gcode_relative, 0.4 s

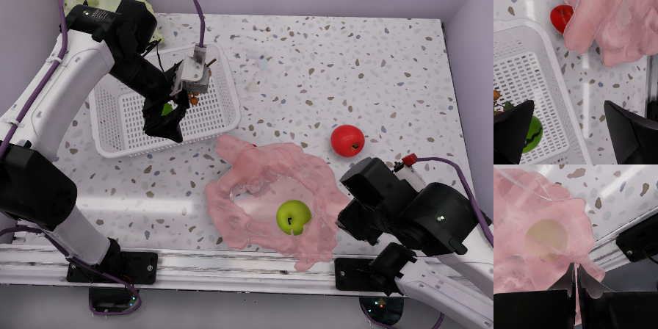R 98 -193 139, 29 6 -96, -65 -72 -24, 1. L 291 136 186, -15 -62 -77, -99 3 17, 85. Camera -26 -13 798, 34 2 -94, 3 -100 -1

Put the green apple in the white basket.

T1 G91 G1 X0.0 Y0.0 Z0.0 A0.0 B0.0 C0.0 S0.3
T2 G91 G1 X-27.2 Y-50.5 Z3.9 A-3.4 B1.8 C-8.8 S86.0
